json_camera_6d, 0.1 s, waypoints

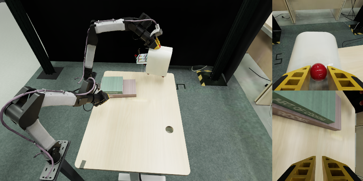R -189 53 974, 52 7 85, 75 -52 -42, 8. L 151 -301 1025, 79 56 26, -23 66 -71, 24. Camera 836, 0 -70 -72
{"right": {"position": [-0.189, 0.053, 0.974], "rotation": [-0.411, -0.853, 0.321, 0.746, -0.517, -0.420], "gripper": 0.008}, "left": {"position": [0.151, -0.301, 1.025], "rotation": [0.569, -0.499, -0.654, -0.234, 0.664, -0.710], "gripper": 0.024}}

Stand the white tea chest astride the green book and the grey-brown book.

{"right": {"position": [-0.189, 0.052, 0.973], "rotation": [-0.402, -0.855, 0.327, 0.746, -0.513, -0.424], "gripper": 0.009}, "left": {"position": [0.149, -0.326, 1.000], "rotation": [0.504, -0.518, -0.691, -0.242, 0.683, -0.689], "gripper": 0.000}}
